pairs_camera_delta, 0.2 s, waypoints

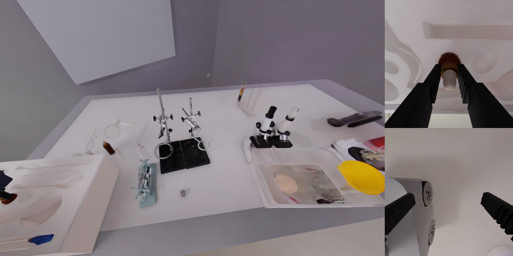R 436 722 617, 2 56 83, 100 -1 -1, 82. L -621 225 407, 2 75 66, 100 -8 6, 20. Base. Camera 623, -1 -71 -71

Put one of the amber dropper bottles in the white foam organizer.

L: position x=+0 y=+6 z=+6 rotation rx=-0.1 ry=-0.1 rz=+0.1 grip=-5
